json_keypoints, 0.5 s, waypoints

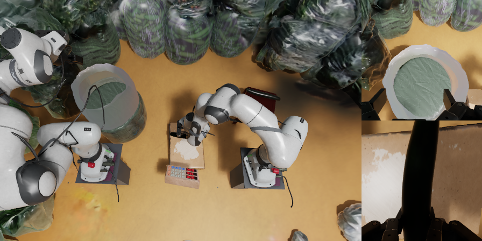R 259 -72 197, 0 0 -100, 100 -1 0, 40. L 354 532 907, 50 -1 -87, 1 -100 2, 88. Camera -299 -1 1665, 43 0 -90, 3 -100 2
{"right": {"points": [258.6, -71.8, 316.7, 228.8, -71.5, 196.7, 288.3, -72.4, 196.7]}, "left": {"points": [294.8, 533.7, 1011.7, 354.8, 477.8, 908.6, 353.8, 586.2, 906.3]}}

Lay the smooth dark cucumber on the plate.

{"right": {"points": [191.0, -50.8, 297.8, 180.9, -50.8, 177.8, 200.9, -51.0, 177.8]}}
